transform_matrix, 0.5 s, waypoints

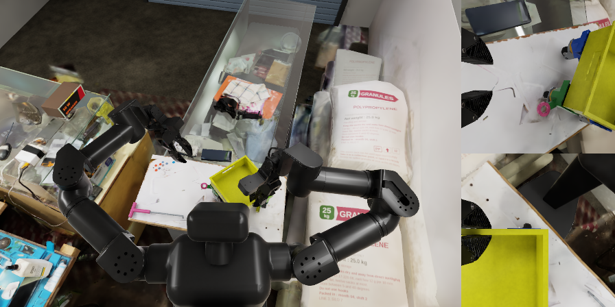R 240 -130 153, -14 21 -97, 82 57 1, 7. L 453 141 130, -28 -50 -82, -87 49 0, 34. Camera -159 -7 1091, 55 -3 -84, -2 -100 3
right matrix: -0.557 0.819 -0.138 0.240 0.792 0.574 0.208 -0.130 0.250 0.006 -0.968 0.153; gripper: 0.007
left matrix: -0.406 -0.870 -0.281 0.453 -0.712 0.494 -0.500 0.141 0.573 -0.003 -0.819 0.130; gripper: 0.034

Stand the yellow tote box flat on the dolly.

right matrix: -0.554 0.821 -0.142 0.241 0.794 0.572 0.206 -0.130 0.250 0.001 -0.968 0.138; gripper: 0.000
left matrix: -0.407 -0.869 -0.281 0.453 -0.712 0.494 -0.498 0.141 0.572 -0.003 -0.820 0.130; gripper: 0.036
